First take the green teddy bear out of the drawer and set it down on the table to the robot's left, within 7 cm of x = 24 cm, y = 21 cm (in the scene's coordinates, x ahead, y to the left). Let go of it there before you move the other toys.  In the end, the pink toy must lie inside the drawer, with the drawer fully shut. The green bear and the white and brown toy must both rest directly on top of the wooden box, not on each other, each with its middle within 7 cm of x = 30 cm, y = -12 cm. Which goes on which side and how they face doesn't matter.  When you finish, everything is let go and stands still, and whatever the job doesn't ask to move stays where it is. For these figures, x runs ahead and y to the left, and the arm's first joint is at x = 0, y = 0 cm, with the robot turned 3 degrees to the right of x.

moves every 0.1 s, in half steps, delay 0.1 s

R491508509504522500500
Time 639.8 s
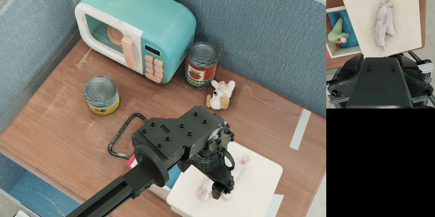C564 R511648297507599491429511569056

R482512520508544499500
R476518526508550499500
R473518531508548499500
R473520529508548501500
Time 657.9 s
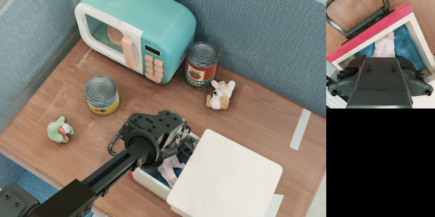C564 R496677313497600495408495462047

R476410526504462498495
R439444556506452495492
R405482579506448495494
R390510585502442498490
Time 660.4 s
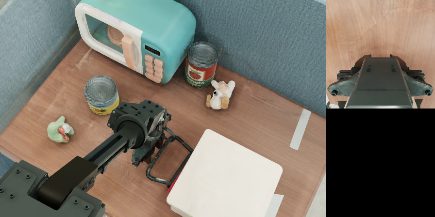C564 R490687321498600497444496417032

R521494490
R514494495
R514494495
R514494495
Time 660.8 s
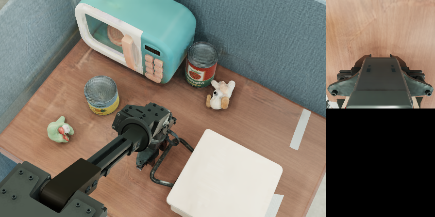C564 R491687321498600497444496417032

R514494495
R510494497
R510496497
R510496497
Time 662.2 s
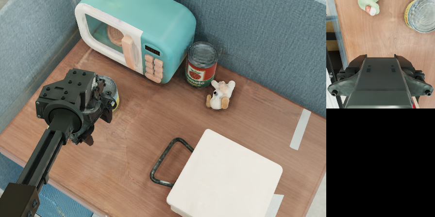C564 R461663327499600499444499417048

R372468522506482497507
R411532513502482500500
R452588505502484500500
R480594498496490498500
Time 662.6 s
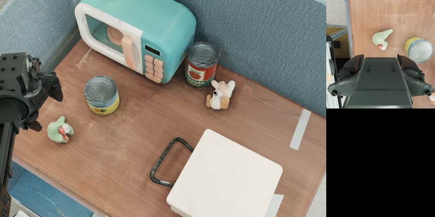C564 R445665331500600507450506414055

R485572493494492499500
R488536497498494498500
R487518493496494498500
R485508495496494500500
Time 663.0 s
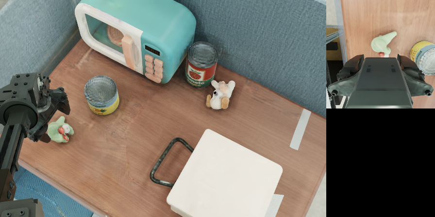C564 R446673331500600506449505414055

R486506497498494500500
R485508495
R486506497
R490506497
R494504499
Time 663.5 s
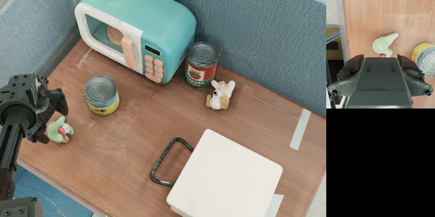C564 R444674330500600505451504413055

R496500498
hold
hold
hold
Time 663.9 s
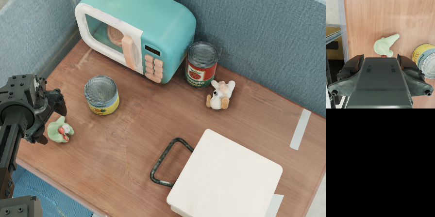C564 R444674330500600505451505413055

hold
R500520502
R502540502
R504548500
R502546500
R502536502
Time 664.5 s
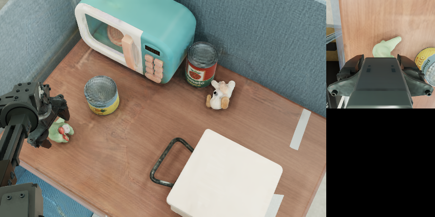C564 R444682331501600505451505413055

R502530500
R502516500498500500494
R500506500498500500494
R502500500500502500488
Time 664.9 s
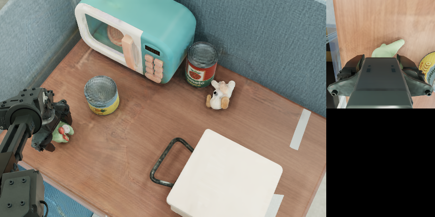C564 R444686331501600504452504413050

R502500500500502500488
R502498502500500500488
R500498502500500500488
R500500500500500500488
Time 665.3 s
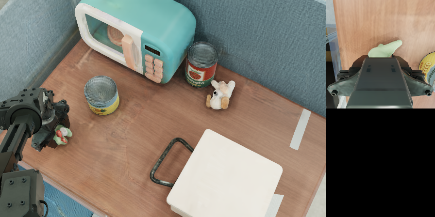C564 R444686331501600504452504413033

R500500500500500500488
R502500500500500500488
R500500500500500500494
R500500500500500500494
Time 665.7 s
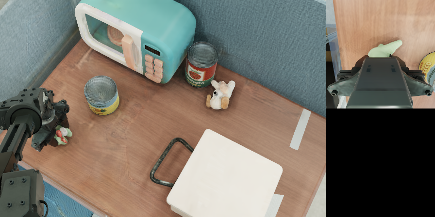C564 R444686331501600504452504413031

R500480500500500500494
R500462500500500500504
R500446500
R499428506
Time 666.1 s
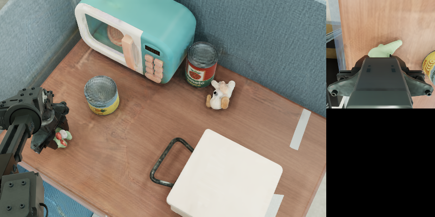C564 R444682329501600500452501412031

R499450508506500501500
R499478508506500501500
R500492504
R498492504
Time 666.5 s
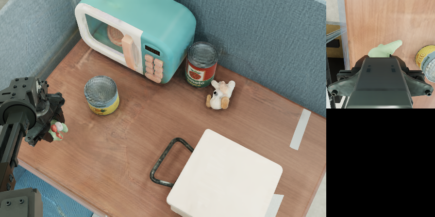C564 R444677330501600502452502412031

R498492504
R498492504
R500494504
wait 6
R523492488500508500500
R546482476500516500500
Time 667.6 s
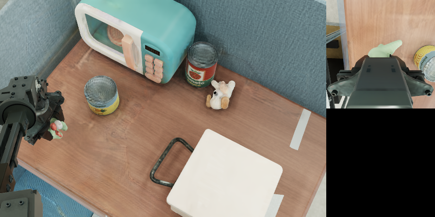C564 R444675330501600504452504413031

R581472462500530500500
R603468448498538500500
R613464443498540500500
R613464443500540500500
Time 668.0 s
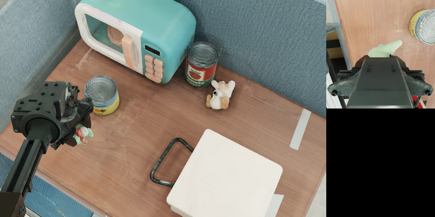C564 R463668322502600504434504425031

R613466443500540500500
R611466441498542500500
R609466441498542502500
R611464443500542502500
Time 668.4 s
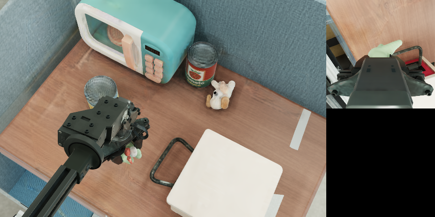C564 R485662311503600501416503445031

R611462447502542500500
R609464445502542500500
R611466445500540502500
R611470445500540502500
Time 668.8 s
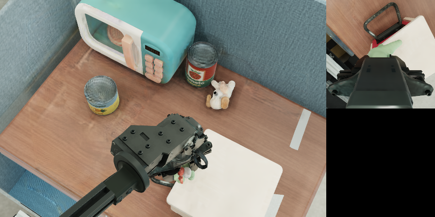C564 R507652300505600502405505470031

R590498455500534502500
R569526465500526504500
R534548483499514506500
R514556495
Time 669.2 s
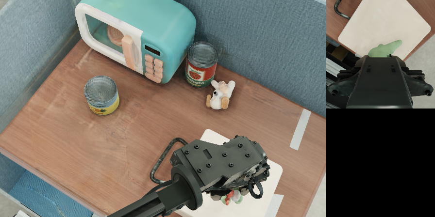C564 R522653294505600501401505488031

R500548500
R494540499
R496524500500500502526
R498516500500500502526
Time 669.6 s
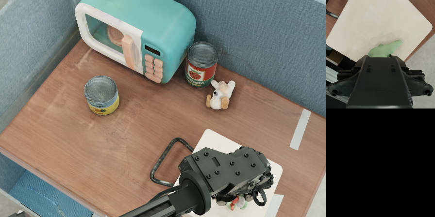C564 R522659294506600502401506488039

R498512500498500504516
R496510498
R496510500
R498510500
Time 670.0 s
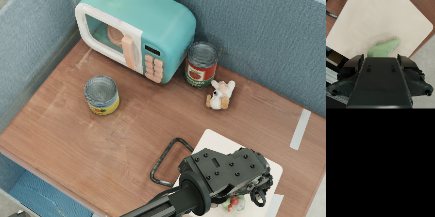C564 R522659294506600502401506488055

R498508498
R498504500
hold
hold
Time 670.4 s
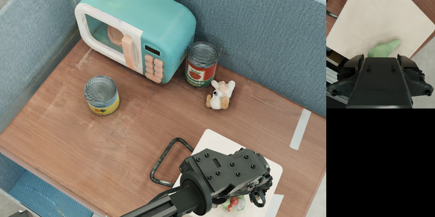C564 R522660293504600501401504488055

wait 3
R498474498
R498446498
R499408506506514499500
R503378514510526497500
R505436556510528495500
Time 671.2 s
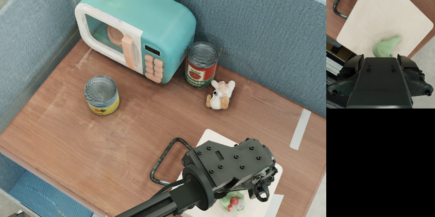C564 R521647294500600501400500495055

R505510596510530495500
R501554614508524499500
R501570616506520503500
R503572612506522501500
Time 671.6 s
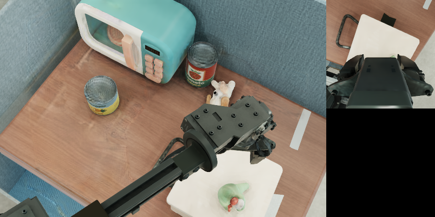C564 R522653313503600506402501518055

R503574612506522501500
R501574612506522501500
R501574612506522501500
R500570608506520501500
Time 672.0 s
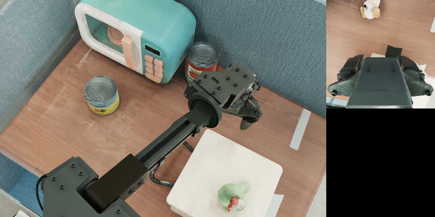C564 R524667334503599510407499536055

R502570602504518502500
R503560570504510500500
R502552538502504498500
R504524516
